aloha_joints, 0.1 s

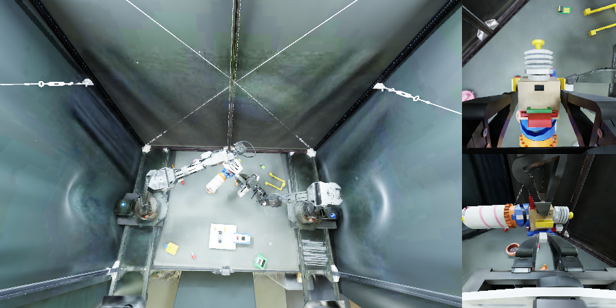R joints -5 2 46 55 -54 -34, 166 -50 202, 70 70 -13, 71 -70 3, 15. L joints 21 25 -37 7 86 -27, 201 -10 255, 19 -19 -96, -69 -73 1, 52. Camera -196 16 1252, 43 -2 -90, 1 -100 3
[0.362, 0.439, -0.644, 0.117, 1.510, -0.476, 0.82, -0.083, 0.037, 0.799, 0.953, -0.950, -0.601, 0.24]

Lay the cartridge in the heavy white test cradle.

[0.358, 0.437, -0.641, 0.108, 1.504, -0.470, 0.63, -0.090, 0.047, 0.779, 0.951, -0.941, -0.600, 0.00]
